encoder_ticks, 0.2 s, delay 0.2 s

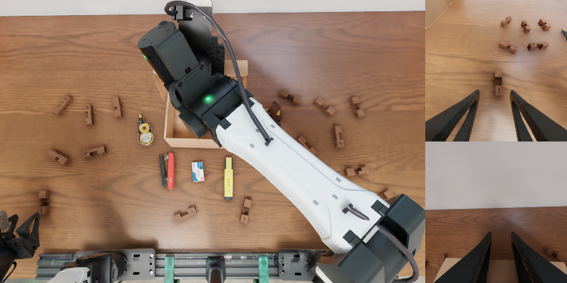R joints 43 113 98 -22 39 24, 467 33 272, 89 -4 -45, -4 -100 1, 32. L joints 91 91 36 -34 49 88, 112 475 64, 77 6 -64, 8 -100 0, 51. Camera 145 4 705, 25 1 -97, 0 -100 -1
2541,3329,3167,1798,2488,2316,32,3088,3082,2458,1658,2611,3053,51

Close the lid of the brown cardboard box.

2540,3329,3167,1798,2488,2316,31,3107,3057,2401,1683,2588,3060,52
